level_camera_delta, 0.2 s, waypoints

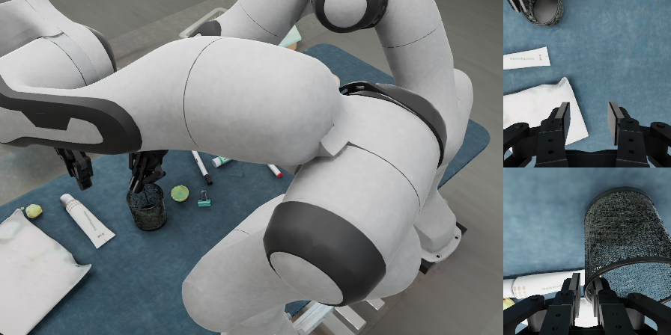R -281 863 737, -43 81 -39, 67 0 -74, 11. L -300 595 533, -1 100 -1, 63 0 -77, 34. Camera 963, 0 74 68, 100 0 0

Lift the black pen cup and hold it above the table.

R500500500500500500489 L500500500500500500501
